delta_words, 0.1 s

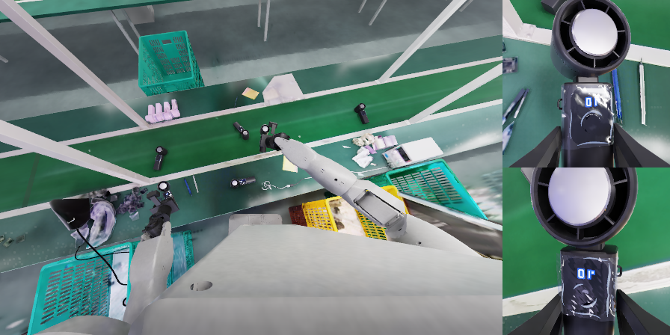R 85 739 421, -27 84 47, 95 31 -2, 40. L -420 751 84, -31 72 62, 90 0 44, 40. Base. Camera 918, 1 94 33, 100 -1 0

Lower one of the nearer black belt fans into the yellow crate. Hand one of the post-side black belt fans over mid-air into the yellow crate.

R right 0 close 40 L right 0 tipaway 0 close 40 B501491498
